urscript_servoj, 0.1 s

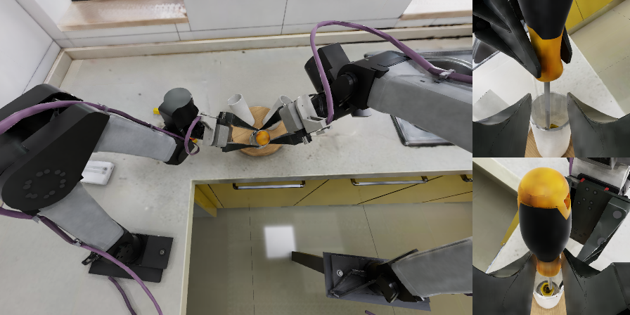R joints 27 104 80 -54 -71 -105, 266 -7 176, -36 87 -32, 76 48 44, 24. L joints -25 110 41 66 72 31, 294 2 128, -12 -99 -1, -87 11 -48, 37. Camera 47 9 555, 40 8 -91, 10 -99 -5
servoj([0.4712, 1.8082, 1.4044, -0.9508, -1.2357, -1.8309]) # right
rq_move(184) # right
servoj([-0.4286, 1.9190, 0.7115, 1.1582, 1.2569, 0.5466]) # left
rq_move(146) # left

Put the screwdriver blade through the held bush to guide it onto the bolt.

servoj([0.4768, 1.7950, 1.4115, -0.9706, -1.2308, -1.8141]) # right
rq_move(255) # right
servoj([-0.3950, 1.8931, 0.6961, 1.1440, 1.2916, 0.5514]) # left
rq_move(143) # left
